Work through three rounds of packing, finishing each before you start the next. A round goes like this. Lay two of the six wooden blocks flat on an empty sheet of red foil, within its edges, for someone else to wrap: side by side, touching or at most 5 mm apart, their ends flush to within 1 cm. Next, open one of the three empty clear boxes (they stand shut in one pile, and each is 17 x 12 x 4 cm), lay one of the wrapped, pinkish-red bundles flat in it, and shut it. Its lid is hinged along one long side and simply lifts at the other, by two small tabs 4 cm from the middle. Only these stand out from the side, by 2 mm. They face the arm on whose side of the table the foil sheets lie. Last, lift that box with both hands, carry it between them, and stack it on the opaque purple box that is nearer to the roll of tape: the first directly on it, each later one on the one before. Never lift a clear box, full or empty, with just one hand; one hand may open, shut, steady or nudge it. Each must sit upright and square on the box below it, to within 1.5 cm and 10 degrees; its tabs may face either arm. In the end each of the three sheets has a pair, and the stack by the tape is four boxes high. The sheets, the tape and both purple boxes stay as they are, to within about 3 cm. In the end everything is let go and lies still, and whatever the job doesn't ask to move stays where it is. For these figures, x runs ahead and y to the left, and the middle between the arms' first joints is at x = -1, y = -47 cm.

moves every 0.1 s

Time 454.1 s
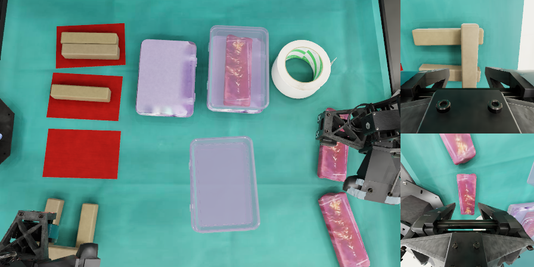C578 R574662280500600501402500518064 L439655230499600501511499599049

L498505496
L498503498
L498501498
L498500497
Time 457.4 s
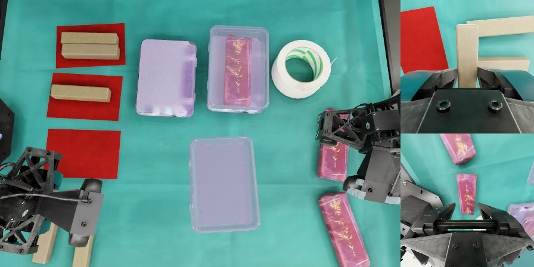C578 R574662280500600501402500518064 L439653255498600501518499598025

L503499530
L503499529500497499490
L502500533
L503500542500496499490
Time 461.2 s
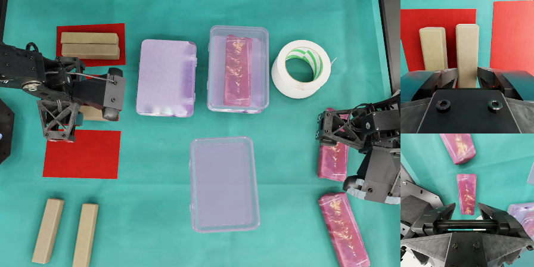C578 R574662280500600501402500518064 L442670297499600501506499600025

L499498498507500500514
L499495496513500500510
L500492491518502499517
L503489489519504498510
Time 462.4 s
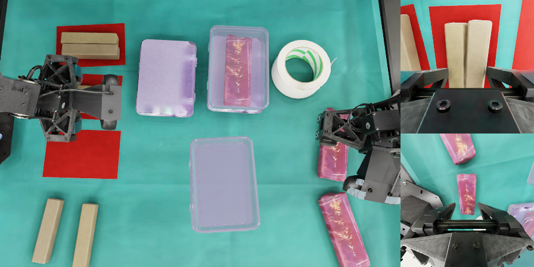C578 R574662280500600501402500518064 L441667305500595531506469595052

L504485508495501497500
L505472496490502494500
L507460488485501492500
L509456484483501491500
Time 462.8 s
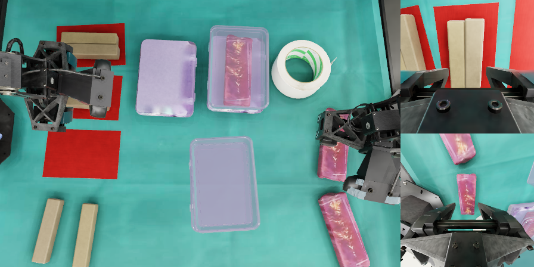C578 R574662280500600501402500518064 L440660304503598519509481598052

L509464487486501492500
L513471485491507491500
L517475481494513489500
L521480480498517487513
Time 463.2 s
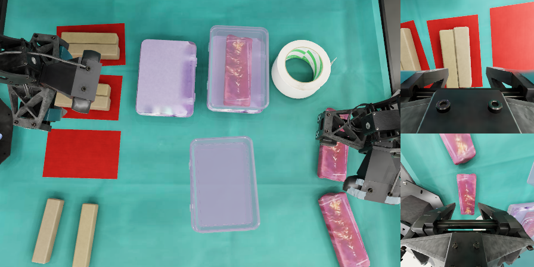C578 R574662280500600501402500518064 L442652300512599507518491598054

L523486478501519486513
L524490478503520486508
L521493477503520487500
L520494476504520487500
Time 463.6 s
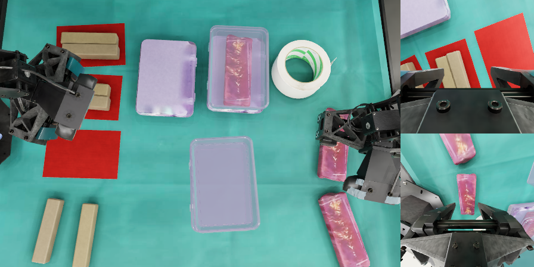C578 R574662280500600501402500518064 L448650293528596505538484591064

L521495477504520487500
L520495476504520487500
L520495476504519486500
L520494475504519485500
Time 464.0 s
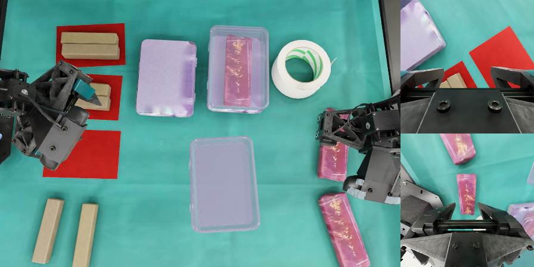C578 R574662280500600501402500518064 L454649287542591503555472579064

L521494474505519486500
L521493475505518485500
L521495474505519485500
L520496474505518485500
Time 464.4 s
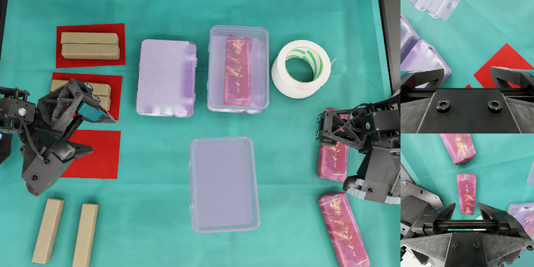C578 R574662280500600501402500518064 L461649280557582498565456562064

L521496473505518485500
L520496472505517485500
L520496472505517485500
L521495472505517484500
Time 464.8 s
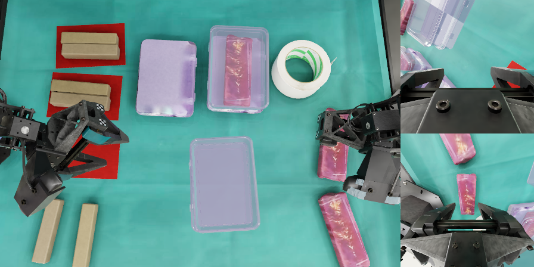C578 R574662280500600501402500518064 L467648272569571491567441545064

L521496472505516484500
L521495471506515483500
L520495471506515483500
L521494470505514482500
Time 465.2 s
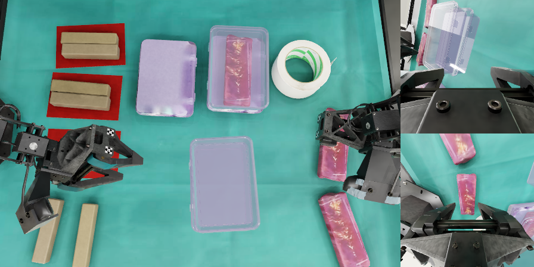C578 R574662280500600501402500518064 L474648265580558483560425526064

L520495471505513482500
R500503500 L521494469505513481500
R500508501 L520494469505512481500
R501511501 L523493469506511480500
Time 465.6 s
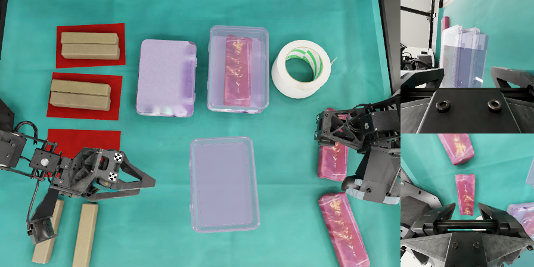C578 R573663280499600501402499518064 L480648257587543475546412510064

R503513501 L526491469506509479500
R504513501 L528493474506501481500
R503511501 L527495480505494484500
R504509501 L520496485503493489500
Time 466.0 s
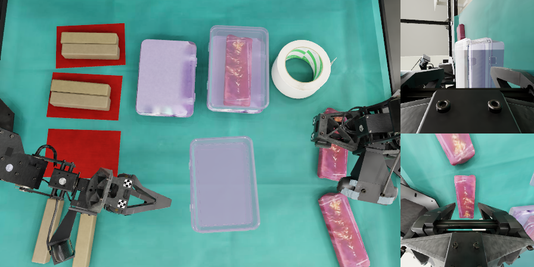C578 R573666280499600501402499518064 L488649250593528478529404499064

R504509502 L517496490501490491500
R504509502 L516498494501488493500
R504508501 L515497493500488494500
R505507502 L511495493499491496500
